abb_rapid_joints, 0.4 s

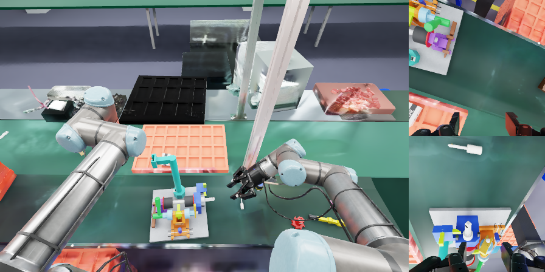R joints 79 -91 120 -94 -51 -121, 388 -77 163, -20 69 -70, -97 -21 7, 50. L joints 78 -100 104 -94 -82 -36, 444 381 287, 4 13 -99, -41 91 11, 65. Camera -59 10 974, 68 4 -73, 5 -100 0
T_ROB_R: MoveAbsJ [78.6,-91.1,120.3,-93.6,-50.9,-121.1], vmax, fine, tool0;
T_ROB_R: g_MoveTo 50.3;
T_ROB_L: MoveAbsJ [77.9,-99.9,104.1,-94.4,-82.3,-36.2], vmax, fine, tool0;
T_ROB_L: g_MoveTo 64.5;

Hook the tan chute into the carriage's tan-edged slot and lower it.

T_ROB_R: g_MoveTo 49.9;
T_ROB_L: MoveAbsJ [81.8,-97.2,102.9,-97.6,-81.2,-33.8], vmax, fine, tool0;
T_ROB_L: g_MoveTo 64.1;
